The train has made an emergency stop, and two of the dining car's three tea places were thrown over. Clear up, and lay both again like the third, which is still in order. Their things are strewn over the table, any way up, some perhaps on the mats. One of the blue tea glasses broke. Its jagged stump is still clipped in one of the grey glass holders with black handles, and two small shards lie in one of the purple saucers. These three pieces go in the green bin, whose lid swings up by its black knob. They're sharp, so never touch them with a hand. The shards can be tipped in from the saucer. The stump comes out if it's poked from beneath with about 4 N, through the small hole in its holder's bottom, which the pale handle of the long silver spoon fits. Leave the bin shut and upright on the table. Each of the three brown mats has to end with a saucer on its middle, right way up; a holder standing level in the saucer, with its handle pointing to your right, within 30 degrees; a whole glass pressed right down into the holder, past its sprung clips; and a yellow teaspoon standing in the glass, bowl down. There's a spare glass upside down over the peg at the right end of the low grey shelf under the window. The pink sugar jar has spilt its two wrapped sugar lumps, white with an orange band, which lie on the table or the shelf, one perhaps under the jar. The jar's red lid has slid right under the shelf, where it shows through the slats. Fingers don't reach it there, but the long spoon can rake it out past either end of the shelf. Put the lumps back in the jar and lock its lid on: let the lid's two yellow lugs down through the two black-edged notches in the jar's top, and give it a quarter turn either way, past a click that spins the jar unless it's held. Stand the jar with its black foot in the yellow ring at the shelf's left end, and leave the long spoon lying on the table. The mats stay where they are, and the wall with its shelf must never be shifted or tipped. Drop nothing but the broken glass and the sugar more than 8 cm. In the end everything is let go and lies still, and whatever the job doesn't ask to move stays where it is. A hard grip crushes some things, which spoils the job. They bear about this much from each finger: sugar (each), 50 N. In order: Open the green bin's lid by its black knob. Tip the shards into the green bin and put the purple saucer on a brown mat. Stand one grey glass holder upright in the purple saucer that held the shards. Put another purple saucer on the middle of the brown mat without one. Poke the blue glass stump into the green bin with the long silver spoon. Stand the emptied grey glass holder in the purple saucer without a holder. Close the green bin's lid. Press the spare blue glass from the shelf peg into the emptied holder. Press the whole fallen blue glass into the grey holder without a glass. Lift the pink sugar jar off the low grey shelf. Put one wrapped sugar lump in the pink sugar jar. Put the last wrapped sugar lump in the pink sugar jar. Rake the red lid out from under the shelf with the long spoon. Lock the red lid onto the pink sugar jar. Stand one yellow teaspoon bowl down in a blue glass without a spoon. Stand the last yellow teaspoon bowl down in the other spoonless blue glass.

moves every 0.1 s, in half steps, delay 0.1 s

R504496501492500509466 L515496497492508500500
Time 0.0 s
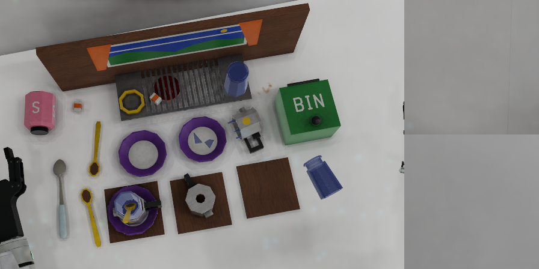C573 R588676320505466594600501495062e592656222 L409704301467497594594494533062e445657202

R507492503484500519466 L529492495484514501500
R518484503474500532477 L543484479475522501500
R522478504466498538495 L560480473469526502500
R514472499459488535500 L575474469465530504500
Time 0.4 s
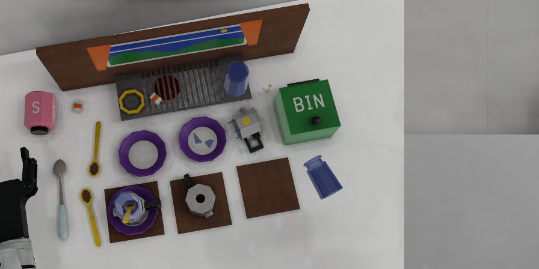C573 R589674321509481598598517494029e603651212 L419701301479509597598499521062e438654186

R507472495454478528500 L585472469461532503500
R479486484460470497500 L589470470461534501500
R452502473467462467500 L595472469461534501500
R433524467475466461500e541452499 L597472469461534501500
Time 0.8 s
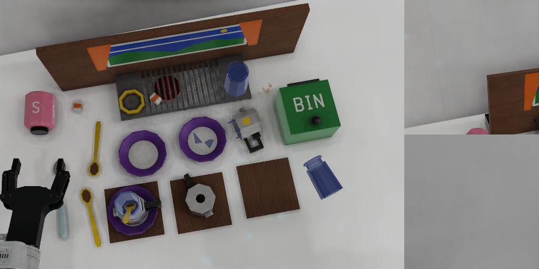C573 R587671319494511599597522504029e619637201 L436695296501535594600505497062e436647170

R425534468481474462500e515484507 L605472471462534499500
R411548467488484477500 L594472477465532504500
R412548471495494493500 L583472483470530507500
R413556476 L557478488479524506500
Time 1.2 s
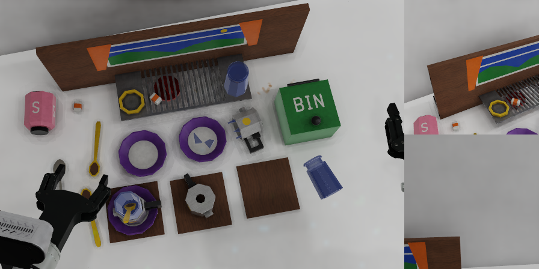C573 R571679313483525595598499518029e621635200 L455690290521559578597501474062e441650172

R418556483 L536484492483520505500
R430554491 L515492497489512502500
R441550499 L506494501498506502500
R462540507
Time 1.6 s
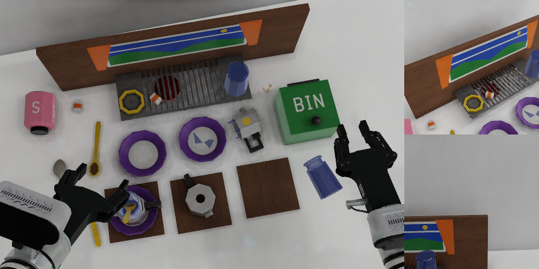C573 R556691309482526595598499518029e610645201 L462687289528567569593500463062e433651181

R475530512
R492514511
R497502506
hold
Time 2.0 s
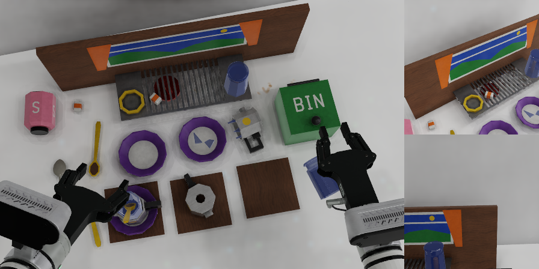C573 R552696311482526595598500519029e605649204 L462687289528567569593500463062e433651182

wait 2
R496512509498500500500
R493526517496500499500
R490540522494500501500
R489546526492500500500
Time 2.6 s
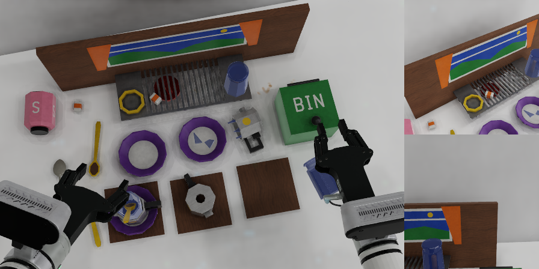C573 R552700313483528595598499518029e603651206 L462687289528567569593500463062e433651182

R489542524494500499500
R488538522494500499500
R490532519
R493528517496500499500e495504538
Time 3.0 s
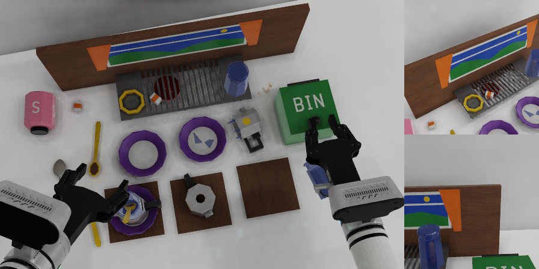C573 R550708318483532593598500518029e600653212 L462687289528567569593500463062e433651182

R493522513e500502535
R494516511496500499500
R497510504498500500484
R498502502500500502484
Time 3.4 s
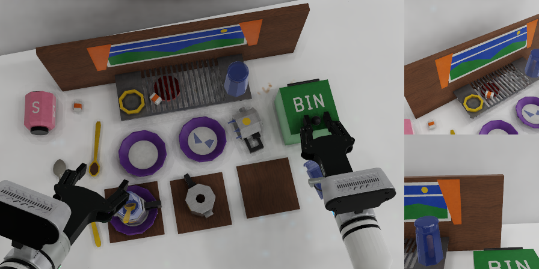C573 R549712321484534593598500518026e598654217 L462687289528567569593500463062e433651182

R500502500500498500490
hold
hold
hold
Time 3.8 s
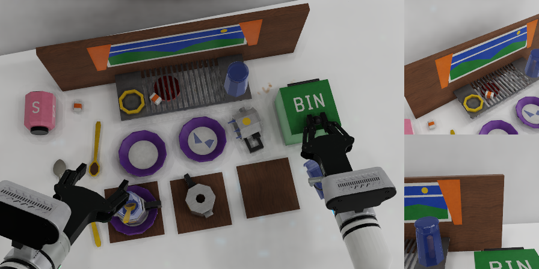C573 R549712321483534593598500518017e598654218 L462687289528567569593500463062e433651182

R498502498500500498507
hold
hold
hold
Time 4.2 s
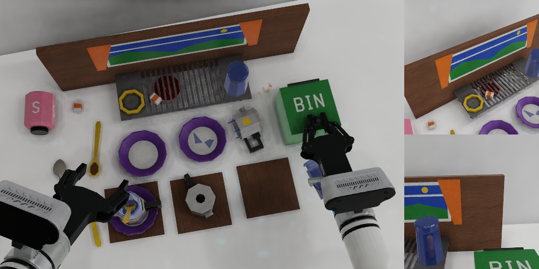C573 R549712321483534593598500518017e598654218 L462687289528567569593500463062e433651182

hold
R500488502
R499476506
R497456518
R498444524
R498452524489502502500e522490522
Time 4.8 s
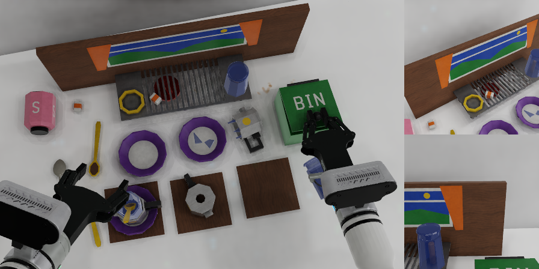C573 R548707323483535592598498519017e600653218 L462687289528567569593500463062e433651182

R498466522476502500500e530484546
R498470524469502500500
R498474522470502498500
R498478520468502496500
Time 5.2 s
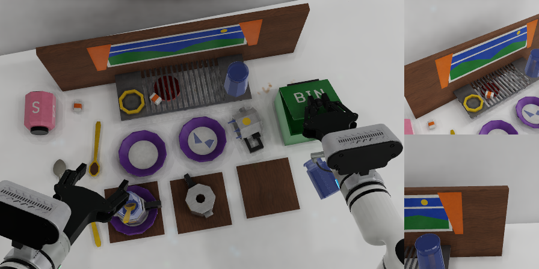C573 R548702326484551585598499519017e604650228 L462687289528567569593500463062e433651182

R498480522468502496500
R498482524469500494500
R498484524469500494500
R495486526467500494500
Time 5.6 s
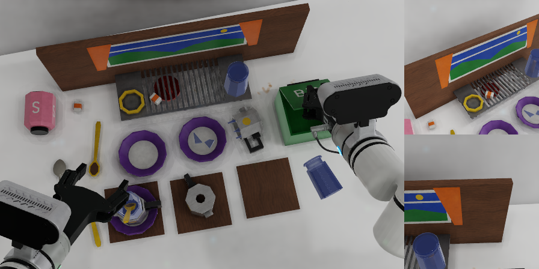C573 R547699330487571570598500518017e605641248 L462687289528567569593500463062e433651182

R497488526467500494500
R497490526467502494500
R498492524467502494500
R498496524467502494500
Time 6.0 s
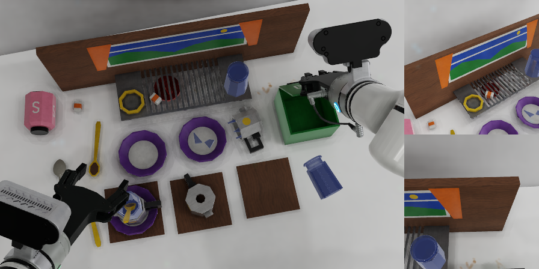C573 R546697334490586550598500519017e599630264 L462687289528567569593500463062e433651182

R498498524467502494500
R499500518471502494500
R499500514474504495500
R500502508482504497500
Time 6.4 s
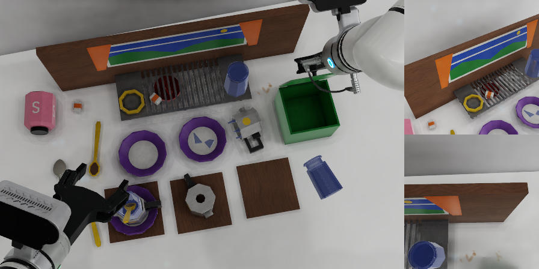C573 R545697339494595530598500519017e587620275 L462687289528567569593500463062e433651182

R500502502490502498500
R500502498494500499514
R500502498496500499512
R498500498498500500508
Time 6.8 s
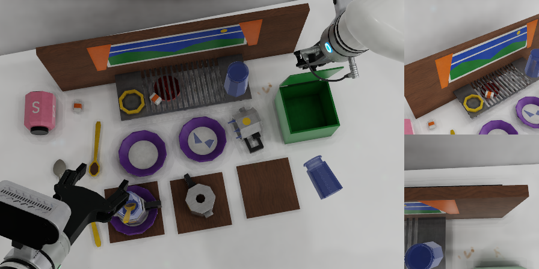C573 R546697340496597524598500518024e580616277 L462687289528567569593500463062e433651182

R494498499
R494498499
hold
hold
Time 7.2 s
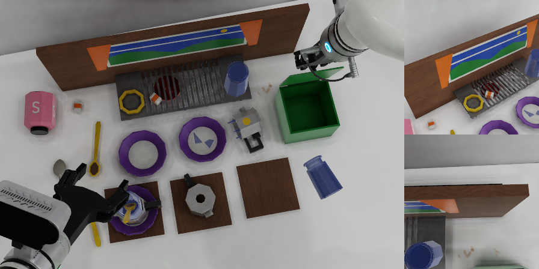C573 R546697340496597524598500518028e580616277 L462687289528567569593500463062e433651182

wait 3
R500484500
R500470500
R500450502
R502440502
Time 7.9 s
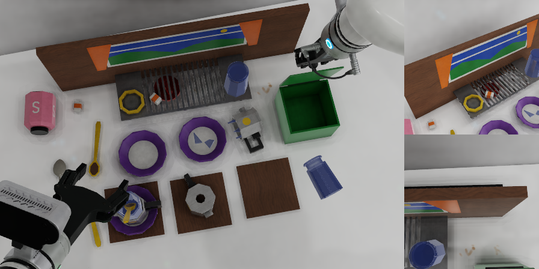C573 R545693339496597523598500518028e581614278 L462687289528567569593500463062e433651182

R490446490514476492500
R478460474523452484500
R472500452526440478485
R469524447528436479485
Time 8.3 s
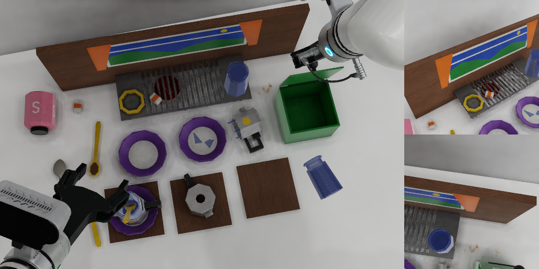C573 R541684336496594533591490540025e586614277 L462687289528567569593500463062e433651182

R463542438528436479490
R460546440528436479500
R457550437526436480500
R458548439526438480500
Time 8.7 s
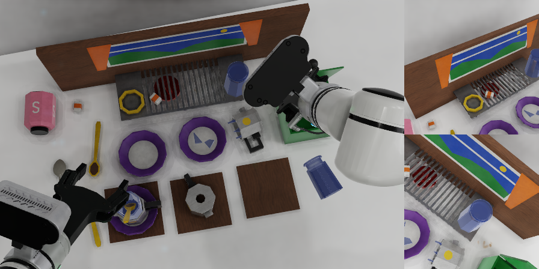C573 R534692324492587549561465572014e592622272 L462687289528567569593500463062e433651182

R458550439528438481500
R456550441528436481500
R456550441526438480500
R456550443526438482500
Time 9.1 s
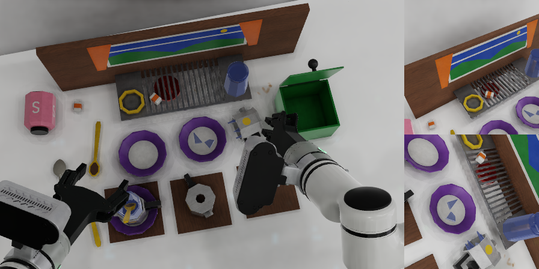C573 R526703312479578559517443580014e595629268 L462687289528567569593500463062e433651182

R451554444526438482500
R454556451526440480500
R455552467523448484500
R459550480519456487500
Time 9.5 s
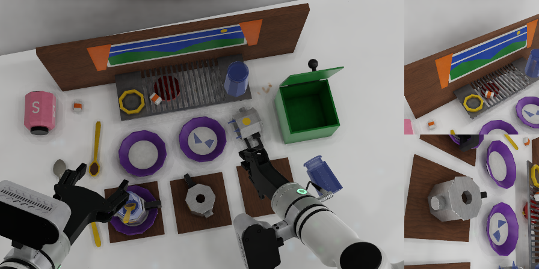C573 R516713302462570560475429566014e594633265 L462687289528567569593500463062e433651182

R470540496512470490500
R477530506507482493500
R486514508505492497500
R494504499
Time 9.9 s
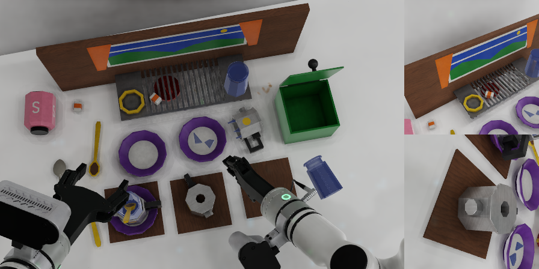C573 R510721302456568558459427554014e591635264 L462687289528567569593500463062e433651182

hold
hold
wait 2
R495510507
R489520516
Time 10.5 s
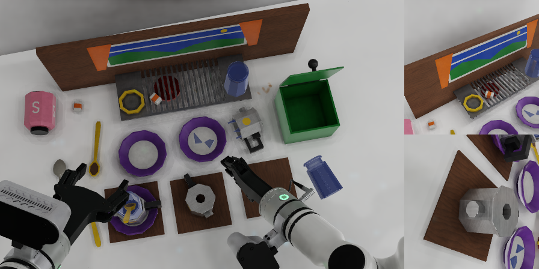C573 R510721302455568558459427554014e589635264 L462687289528567569593500463062e433651182

R482526521
R477528524
R478526522
R482522519
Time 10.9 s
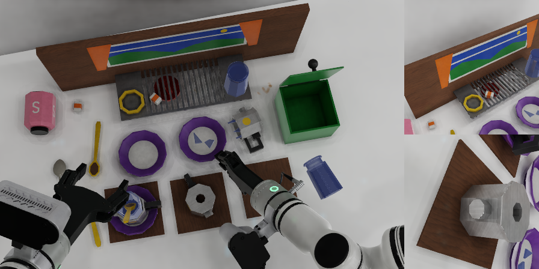C573 R507727306455568558458427554014e585637264 L462687289528567569593500463062e433651182

R485516514
R488512512
R491506506500498500493
R495502503500498500493
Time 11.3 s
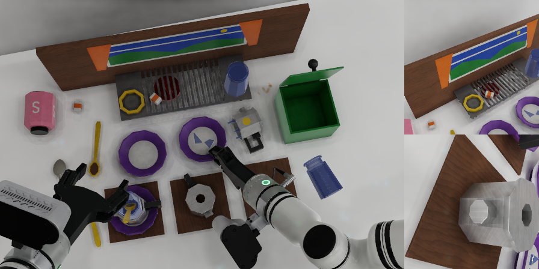C573 R504730309455568558458427553012e582639263 L462687289528567569593500463062e433651182

hold
R499502504
R500500502500500502496
hold
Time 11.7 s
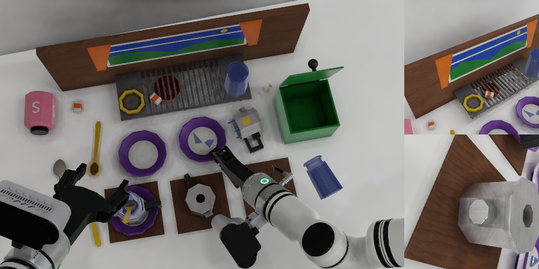C573 R504730309455568558458427553003e581639263 L462687289528567569593500463062e433651182

hold
hold
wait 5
R498484500
R500468500
